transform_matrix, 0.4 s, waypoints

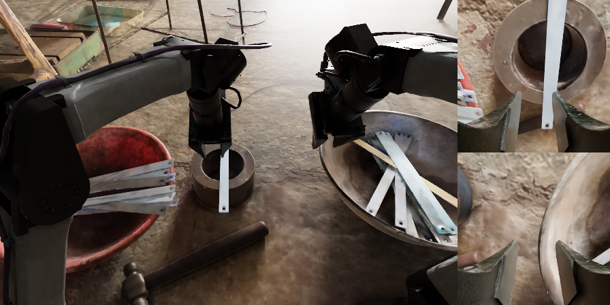R 324 -224 162, 49 6 -87, 1 -100 -6, 44. L 345 28 143, 35 -4 -93, -9 -100 1, 36. Camera -86 20 576, 70 -5 -72, -10 -99 -3
right matrix: 0.873 0.011 0.488 0.324 -0.021 -0.998 0.061 -0.224 0.488 -0.063 -0.871 0.162; gripper: 0.044
left matrix: 0.931 -0.090 0.353 0.345 -0.079 -0.996 -0.044 0.028 0.356 0.013 -0.935 0.143; gripper: 0.036

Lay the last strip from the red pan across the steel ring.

right matrix: 0.868 -0.048 0.495 0.331 -0.066 -0.998 0.020 -0.153 0.493 -0.050 -0.869 0.175; gripper: 0.045
left matrix: 0.716 -0.611 0.338 0.318 -0.574 -0.790 -0.213 0.122 0.397 -0.042 -0.917 0.158; gripper: 0.037
